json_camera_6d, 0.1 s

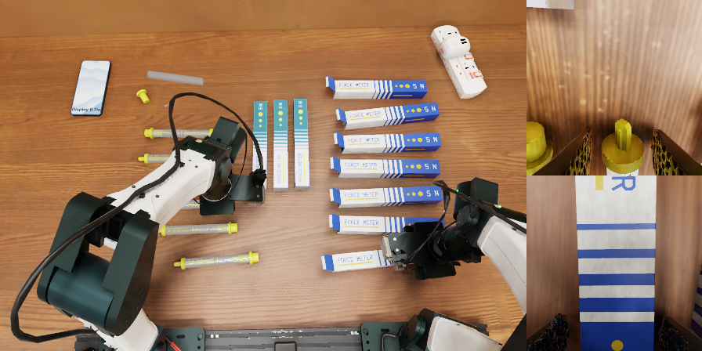R 293 166 765, -29 35 89, -11 -94 33, 56. L -92 57 813, 1 34 94, 6 94 -34, 36. Camera 801, -1 -34 -94
{"right": {"position": [0.293, 0.166, 0.765], "rotation": [-0.949, 0.004, -0.315, -0.114, -0.936, 0.332], "gripper": 0.056}, "left": {"position": [-0.092, 0.057, 0.813], "rotation": [0.998, -0.063, 0.010, 0.062, 0.940, -0.336], "gripper": 0.036}}

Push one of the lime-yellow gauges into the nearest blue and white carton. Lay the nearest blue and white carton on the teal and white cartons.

{"right": {"position": [0.289, 0.167, 0.767], "rotation": [-0.942, -0.015, -0.336, -0.103, -0.937, 0.333], "gripper": 0.050}, "left": {"position": [-0.092, 0.057, 0.813], "rotation": [0.998, -0.062, 0.010, 0.062, 0.940, -0.337], "gripper": 0.028}}
